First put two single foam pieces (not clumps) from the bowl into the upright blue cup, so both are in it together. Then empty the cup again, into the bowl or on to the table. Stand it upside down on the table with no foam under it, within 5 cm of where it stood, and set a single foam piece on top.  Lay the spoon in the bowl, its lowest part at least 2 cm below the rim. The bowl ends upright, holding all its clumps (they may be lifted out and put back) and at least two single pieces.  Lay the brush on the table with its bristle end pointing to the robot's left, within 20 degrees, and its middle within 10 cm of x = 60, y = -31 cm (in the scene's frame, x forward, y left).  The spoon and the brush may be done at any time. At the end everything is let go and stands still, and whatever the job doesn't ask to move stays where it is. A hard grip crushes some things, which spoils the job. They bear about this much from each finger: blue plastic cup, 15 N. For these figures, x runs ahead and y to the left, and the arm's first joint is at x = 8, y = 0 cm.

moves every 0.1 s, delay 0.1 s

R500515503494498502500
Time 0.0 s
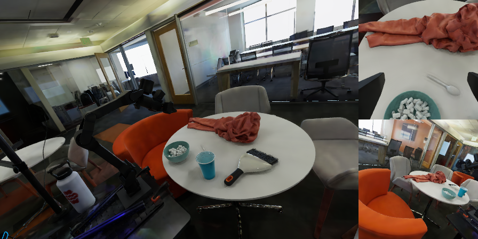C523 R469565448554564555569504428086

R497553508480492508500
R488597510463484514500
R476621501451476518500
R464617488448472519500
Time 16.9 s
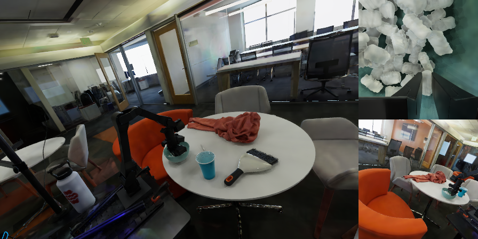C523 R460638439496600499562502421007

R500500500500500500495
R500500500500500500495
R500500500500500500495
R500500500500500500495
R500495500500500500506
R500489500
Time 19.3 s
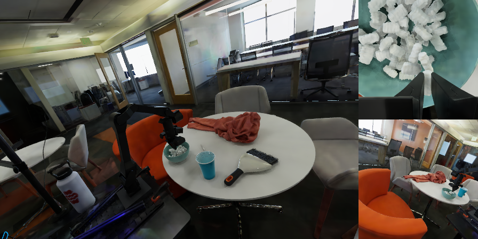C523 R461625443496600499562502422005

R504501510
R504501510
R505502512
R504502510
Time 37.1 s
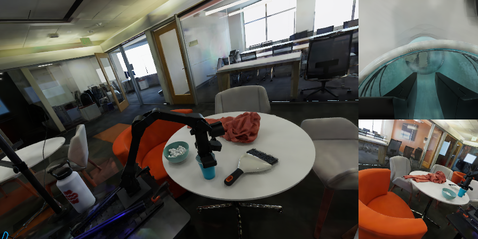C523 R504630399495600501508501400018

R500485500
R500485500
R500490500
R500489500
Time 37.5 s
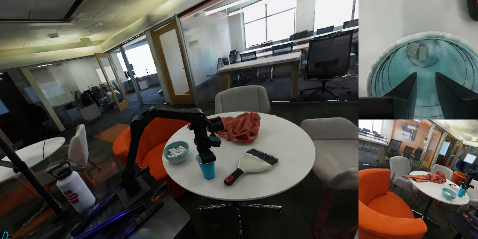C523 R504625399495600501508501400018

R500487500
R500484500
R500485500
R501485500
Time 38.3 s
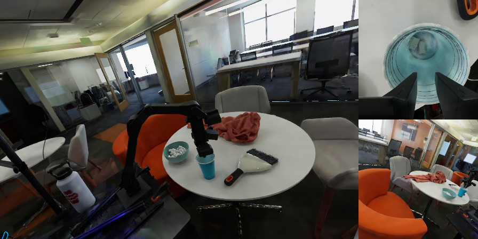C523 R503615399501600502508502400018

R493494499501500487500
R488498499502500486500
R489499499501500487500
R489500499501500487500
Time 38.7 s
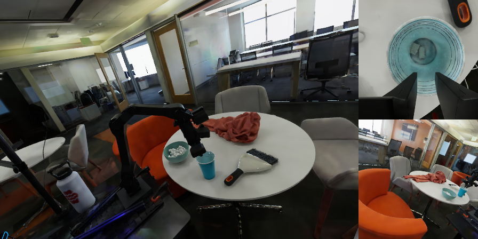C523 R499612398520598505508503400018

R487501499501500485500
R488501499501500486500
R489501499501500486500
R488502499501500485500
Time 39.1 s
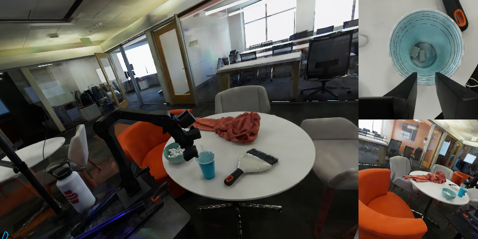C523 R493612398539592507509504401018

R489503498501500487500
R489503499501500487500
R488502499502500485500
R489503499501500487500
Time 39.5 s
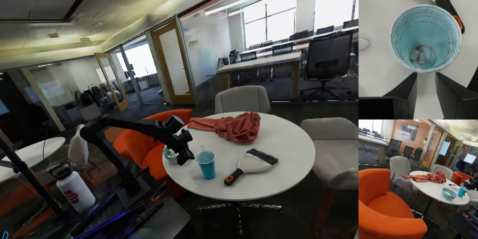C523 R488612397556583509510504401018

R493507500501499487517
R496510500501500486517
R498511500501500487507
R501510500501500489514
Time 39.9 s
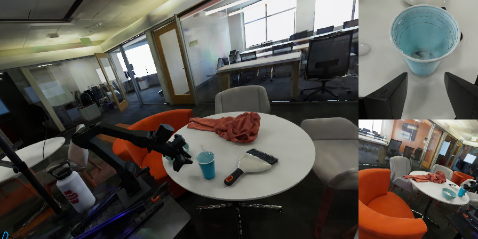C523 R484616397570570511511504401036

R503510499501500490517
R503509500501500490508
R502509501501500491500
R503508500501500492516
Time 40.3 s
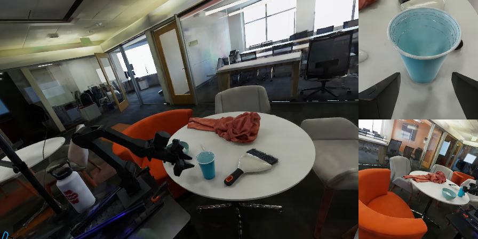C523 R485619396580559512511505401052

R503507500501500493517
R503506500500500493507
R503506500500500494500
R503505500500500495500
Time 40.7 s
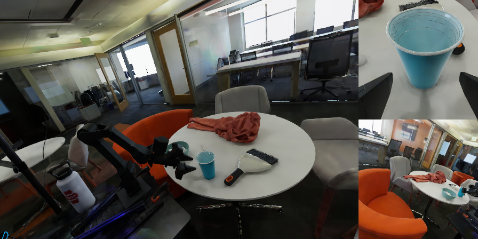C523 R486622397585551513512505401069

R502505500501500495500
R501503500500500496500
R501504500500500497517
R502504500500500496517
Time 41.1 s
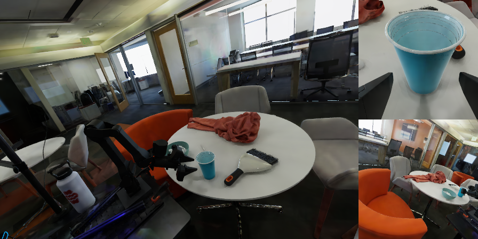C523 R486624397588545513512505401073

R502504500501500496508
R502503500500500496500
R502504501500500496500
R502505501500500496500
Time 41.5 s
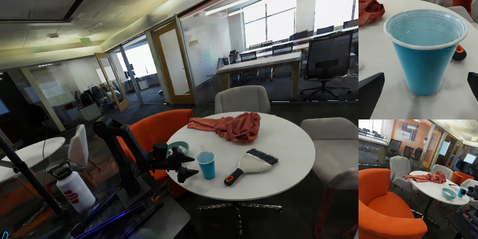C523 R487626397590540514513505401086

R503504500501500495500
R502504500500500496500
R502504500500500496500
R501503500
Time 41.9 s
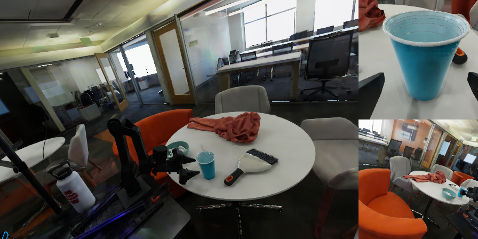C523 R488627397593535514513505401086

hold
hold
hold
hold
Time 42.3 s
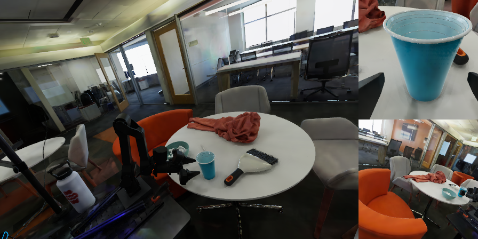C523 R488628397593533514513505401086

R503505500
R507510500500500502500
R509512500
R508509500
R507510500500500501500
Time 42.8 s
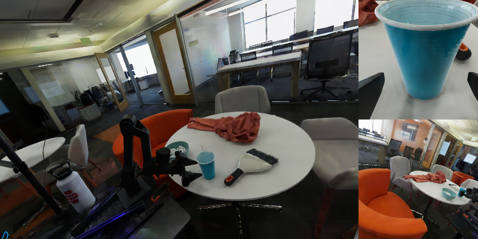C523 R491632397593535514513505401086

R508511500500501502500
R509513500
R508509501
R509507501
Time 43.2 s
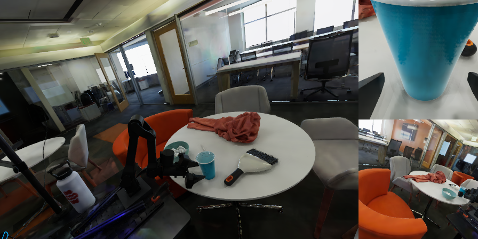C523 R494636397592537513512505401086

R512504501
R513504501
R512504501500500499500
R511503500
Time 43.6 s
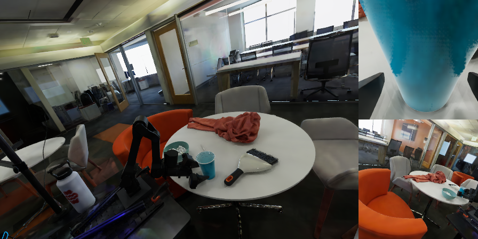C523 R498638398592537513512505401086

R510503500500500499500
R508502500
R504501500500500499495
R502500500500500499495
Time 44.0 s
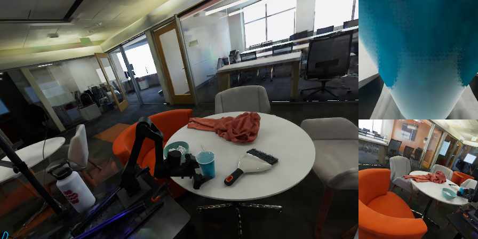C523 R501639398592536513512505401084

R501500500500500500495
hold
hold
hold
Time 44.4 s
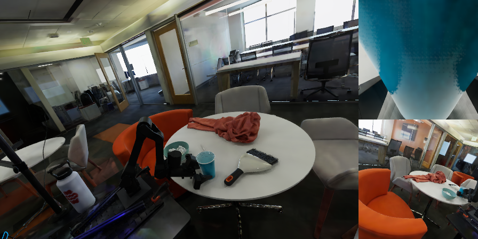C523 R501640398592536513512505401075

hold
hold
R500500500500500500496
hold
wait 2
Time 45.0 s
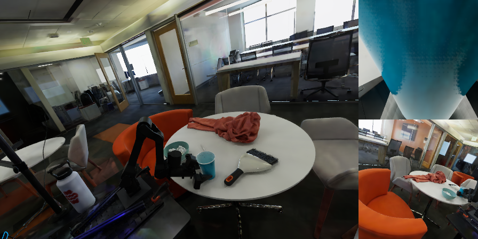C523 R502640398593536513512505401070

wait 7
R500500500500500500495
R500500500500500500495
hold
R499500500500500500508
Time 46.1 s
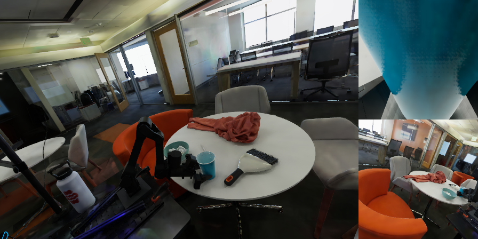C523 R502640398593536513512505401069

hold
hold
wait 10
R500497500
R500493500
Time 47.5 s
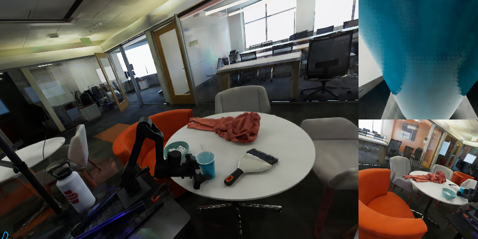C523 R501639398593536513512505401069

R500488500
R500486500
R500485501
R500487500
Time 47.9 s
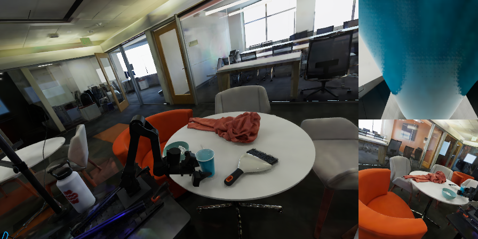C523 R502635398593535513512505401069

R500493500
hold
hold
hold
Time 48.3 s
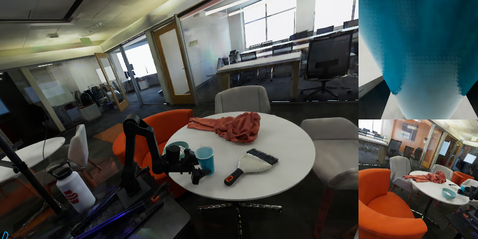C523 R502632398592536513512505401069

R500496500493498498500
R500493501485496496500
R501491502482495495500
R501492502482495495500
R501492502482495495500
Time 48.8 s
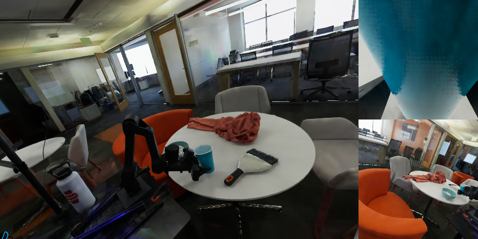C523 R502630399594533513518485403069

R501491501481496495500
R500491501481496495500
R500492502482495495500
R501492502482495495500
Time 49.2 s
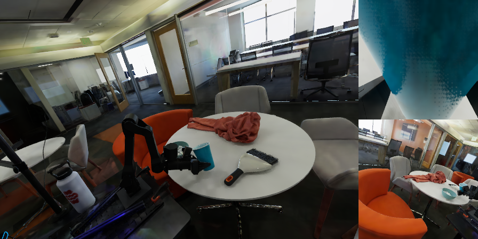C523 R502627401595528511522460411069

R501491501481495496500
R500491502481495496500
R500492502482495495500
R500493503482495495500
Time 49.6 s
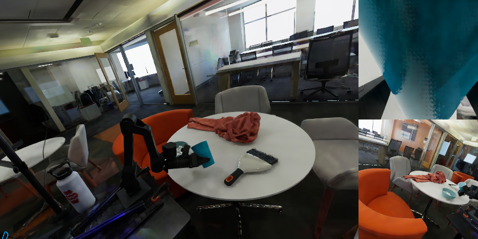C523 R502624402596524512525437426069

R501491502482496495500
R501492502481495496500
R501491502481495495500
R500496501466494495500
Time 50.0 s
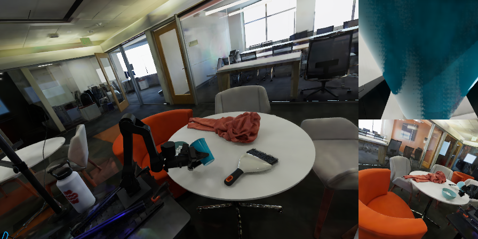C523 R502621403597520514524417449069

R500498501450493494500
R500499501442491493500
R500500500443492494500
R500500499444492493500
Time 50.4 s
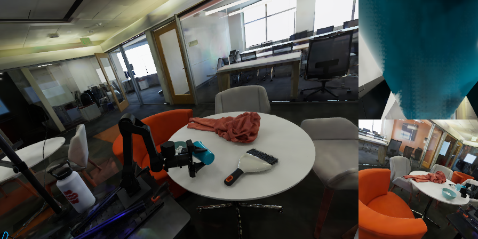C523 R501622403598518513516402512069

R500501500443492493500
R500500500443492494500
R500500501443492494500
R500500500443492493500
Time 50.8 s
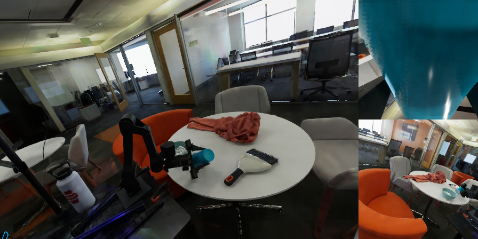C523 R501624402598516513499439579069

R500500500443492493500
R500500500466495496500
R500500500488498499500
hold
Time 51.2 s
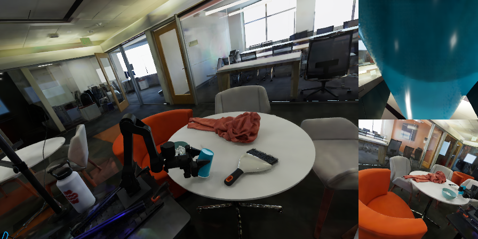C523 R501624401598515514487494599069

hold
hold
hold
R504498496500501501500
R508497492500502501500
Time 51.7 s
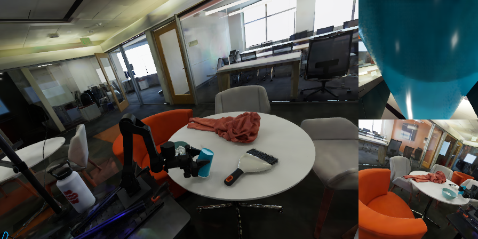C523 R501624400598515514487494599069

R510496491500503501500
R510498491500503502500
R510499490500503502500
R510500491
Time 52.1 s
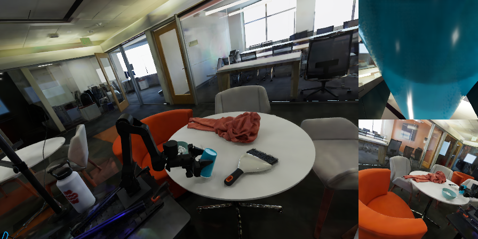C523 R505623397598518511490494599069

R510501492500502501500
R510503491500503501500
R509505491500503502500
R509505492
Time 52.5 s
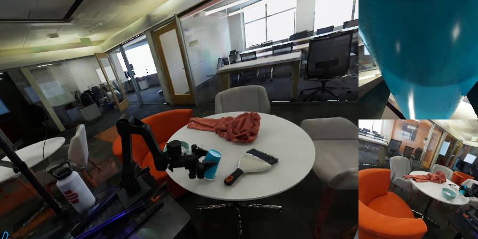C523 R509624394598519507494494600069

R510506491500503502500
R509507492500503502500
R505507496
R501507499
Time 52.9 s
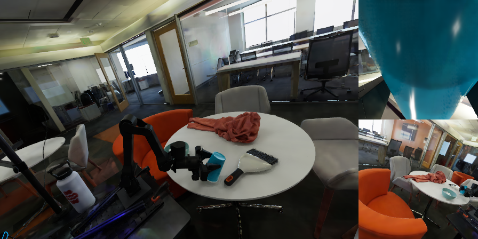C523 R513626391598522504497494600069

R494505500
R488503500
R488503500
R487503500
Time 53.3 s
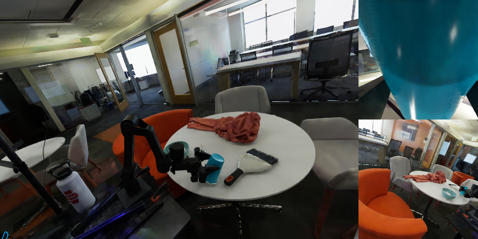C523 R510627391598521503498494600069

R486504500
R487504500
R487505500
R486506500
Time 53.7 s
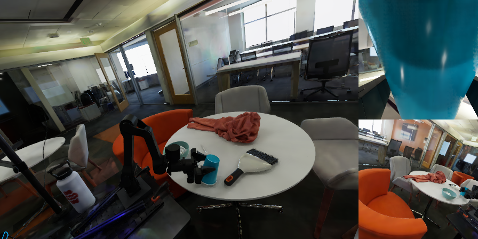C523 R505628390598520503498494600069

R487506500
R488507500
R487508500
R488508500
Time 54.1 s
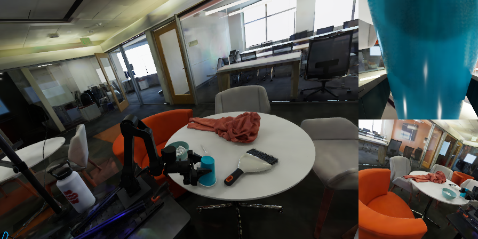C523 R501629390598520503498494600069

R493506500
R497504500
R499503500500500501517
R499503500500500501517
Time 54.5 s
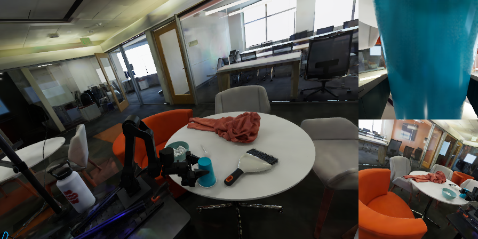C523 R498630390598520503498494600073

R499502500500500501508
hold
hold
hold
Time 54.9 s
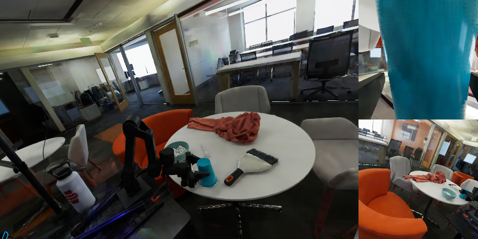C523 R498631390598521503498494600086

hold
R496497500501500500500
R491493500502500500500
R487492500503501501500
R487492500503501501500
R487492499503501501500
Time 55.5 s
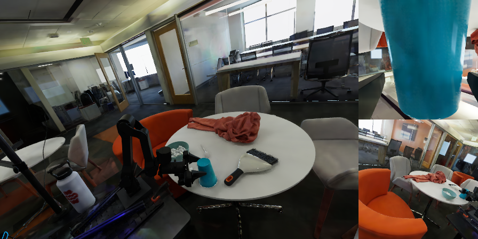C523 R494628390598522504498492600086

R488493499503501501500
R491495500
R491494500502500501500
R488493500
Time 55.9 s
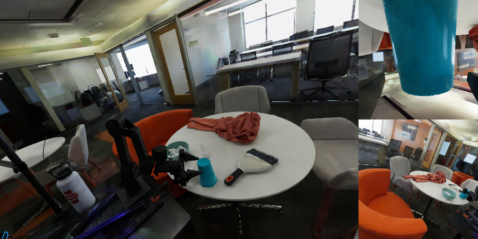C523 R490625390597523503499488599085

R487492500502501501500
R488492500503501501500
R488492500503500501500
R487493499503500501500
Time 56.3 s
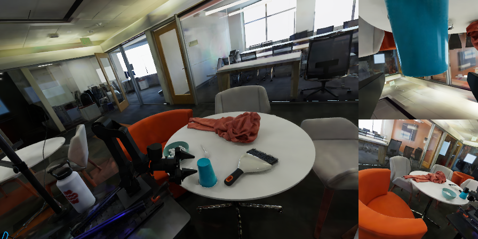C523 R485622390597524503500485599085

R490494500
R496497500
hold
hold
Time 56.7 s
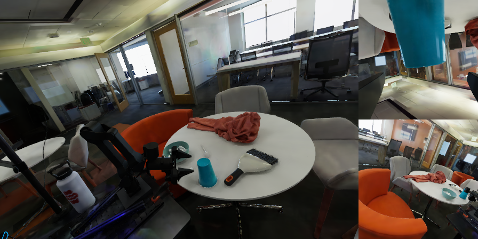C523 R482620390597525504501483598085

hold
R500500505506501506495
R499501511512501511495
R498503514515502515495
R498502512514503515495
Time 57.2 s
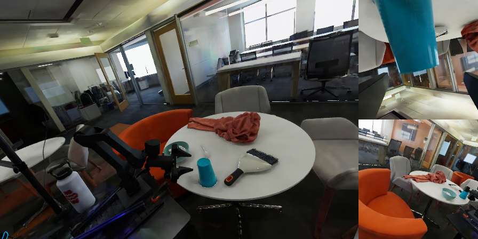C523 R481620393594535506504473596079

R499501512514504514495
R498503512514505514495
R498502512513505514495
R498504513512505515495
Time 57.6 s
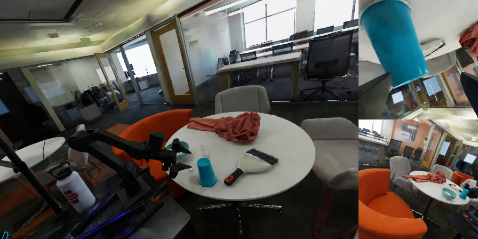C523 R480620398585552508517458589067

R498504512511506515495
R499504512511507515495
R498506511510508515495
R498506511510508515495
